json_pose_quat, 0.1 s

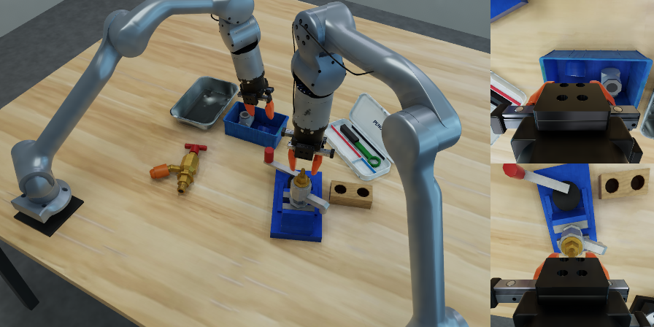R 227 -107 175, 0 0 -100, 18 -98 0, 33. L 427 79 89, 11 -18 -98, 0 98 -18, 45. Camera -380 -279 863, 61 30 -74, 45 -89 0
{"right": {"position": [0.227, -0.107, 0.175], "rotation": [0.001, -0.996, -0.088, 0.000], "gripper": 0.033}, "left": {"position": [0.427, 0.079, 0.089], "rotation": [0.055, -0.003, 0.994, -0.092], "gripper": 0.045}}

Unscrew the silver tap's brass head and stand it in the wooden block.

{"right": {"position": [0.227, -0.107, 0.169], "rotation": [0.001, -0.996, -0.089, -0.001], "gripper": 0.034}, "left": {"position": [0.428, 0.079, 0.089]}}
